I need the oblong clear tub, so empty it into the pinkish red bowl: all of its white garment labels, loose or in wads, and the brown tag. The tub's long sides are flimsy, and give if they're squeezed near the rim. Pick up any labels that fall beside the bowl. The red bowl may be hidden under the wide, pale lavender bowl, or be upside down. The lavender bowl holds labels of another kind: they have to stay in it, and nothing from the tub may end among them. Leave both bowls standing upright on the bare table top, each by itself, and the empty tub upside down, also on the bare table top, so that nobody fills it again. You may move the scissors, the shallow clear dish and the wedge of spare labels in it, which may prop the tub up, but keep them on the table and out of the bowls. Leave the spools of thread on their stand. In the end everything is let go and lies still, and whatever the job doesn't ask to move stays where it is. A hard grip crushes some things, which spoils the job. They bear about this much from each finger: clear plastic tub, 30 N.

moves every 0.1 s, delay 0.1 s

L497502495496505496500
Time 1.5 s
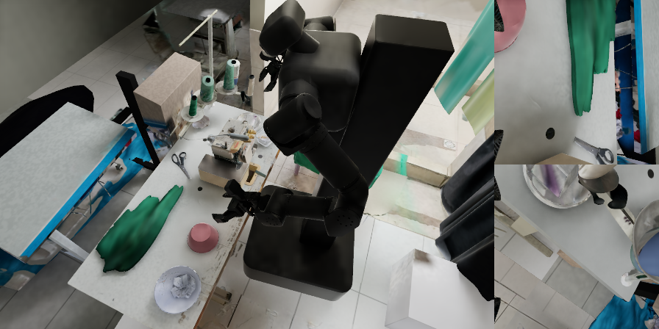C553 R521766591449585487475500597095e583692520 L466769400426560531540502592095e577677352

L495503489491510492500
L488498485490511492500
L488498487490511491500e469501471
L488499487490512492500e465502472
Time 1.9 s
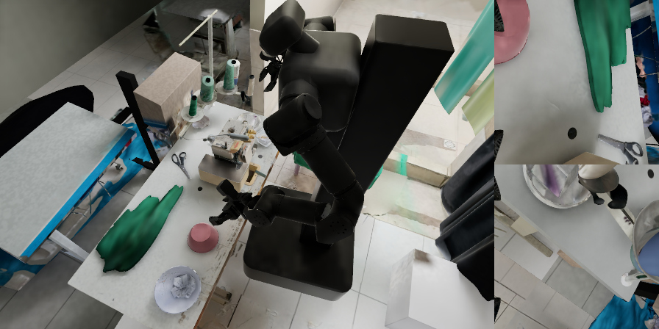C553 R521766591449585487475500597095e583692520 L465771395439573532552507585095e570677345

L487498488490513492500
L489500487490512491500
L487499488490512492500
L489500489490512492500
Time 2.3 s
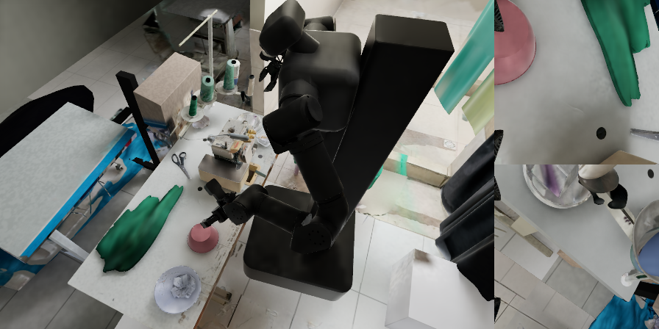C553 R521766591449585487475500597095e583692520 L462772389456585529568510573095e555678335

L489500489490512492500
L488501489490512491500
L489502488490512491500
L488501487490512492500
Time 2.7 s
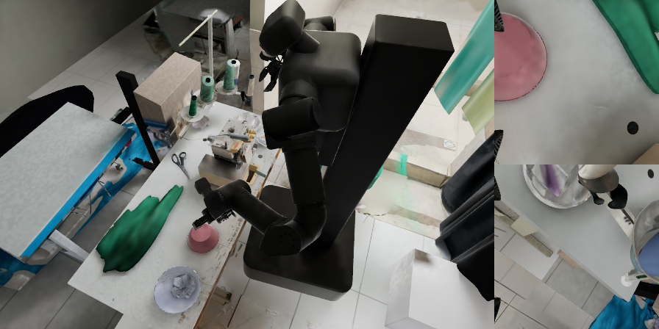C553 R521766591449585487475500597095e583692520 L460773384473594522580509559095e536677330

L489501486489512491500
L489501487490511492500
L488500490492509494500
L492501491493507495500
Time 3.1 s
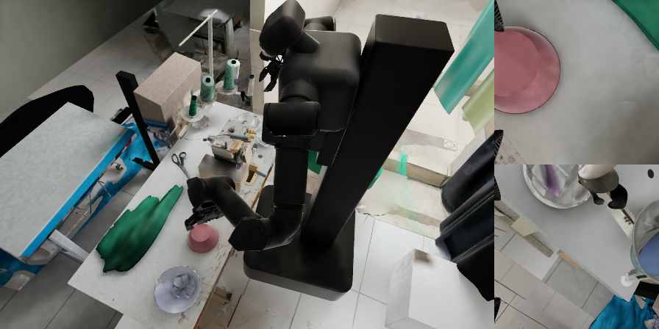C553 R521766591449585487475500597095e583692520 L457774379489599512590505544095e519674328

L494500495496504498500
L495500496497503498500
L497501494496504496500
L494501493495505496500
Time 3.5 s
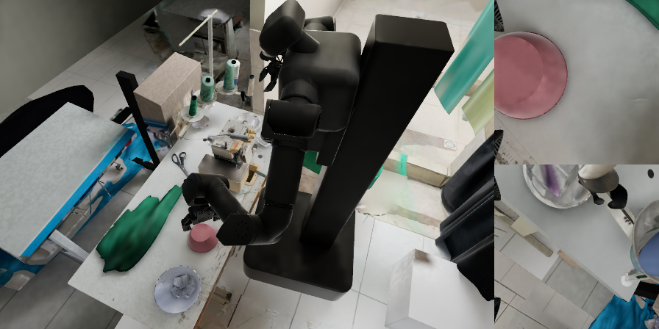C553 R521766591449585487475500597095e583692520 L456775377495600506593502538095e511672329

L494501493495506496500
L495500494496505497500
L496499497498502500500
L498500499
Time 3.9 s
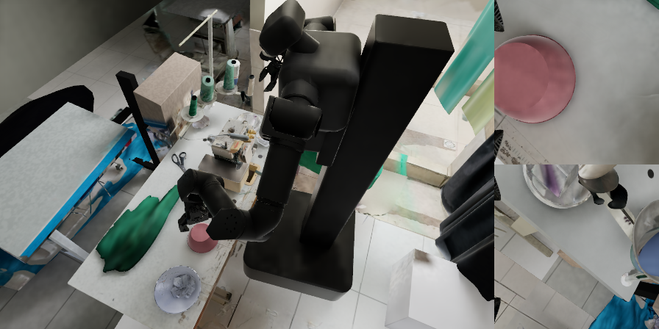C553 R521766591449585487475500597095e583692520 L454775374500600501595499531095e505671331

hold
hold
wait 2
L500503499
L500505499
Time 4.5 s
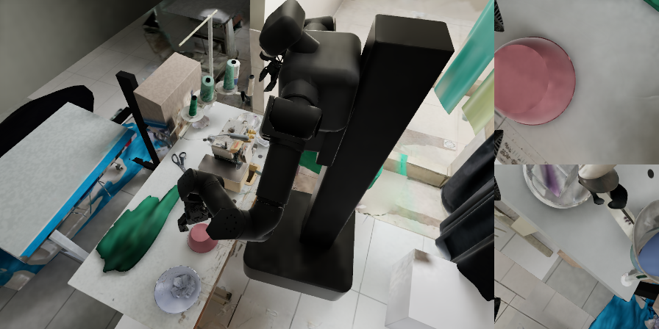C553 R521766591449585487475500597095e583692520 L454775374500600500595500531095e505671331

L500507500
L500508501
L501508501
L500508501
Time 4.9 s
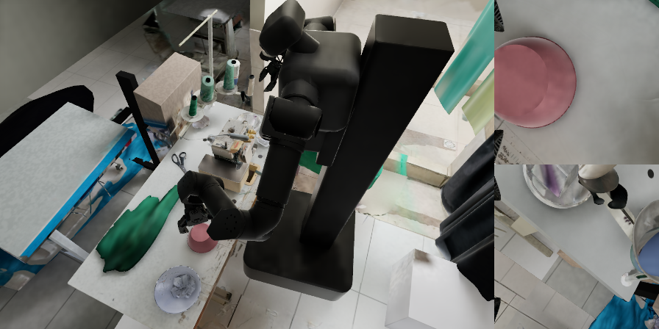C553 R521766591449585487475500597095e583692520 L454778374500600500595500531095e505672332

L500507500
L500507500
L500508501
L501508501
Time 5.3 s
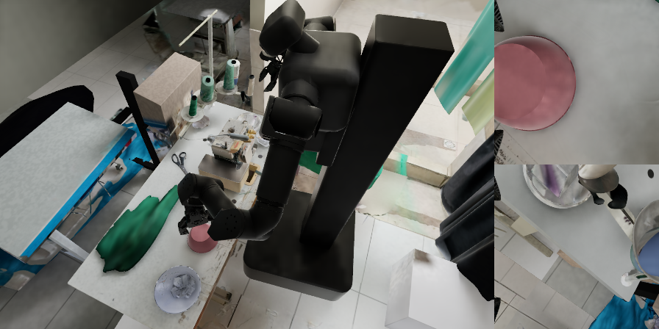C553 R521766591449585487475500597095e583692520 L453781374500600500595500531095e505673332

L500507501
L500506501
L500506501
L500507501
